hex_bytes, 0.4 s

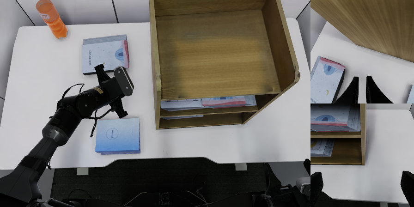R 329 698 66, -9 50 86, 100 2 10, 99. L -109 753 317, 41 73 55, 43 38 -82, 8. Camera 957, -2 95 32, 100 2 0

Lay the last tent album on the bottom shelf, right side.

800800800800800800000811389B4079E69F577F8F
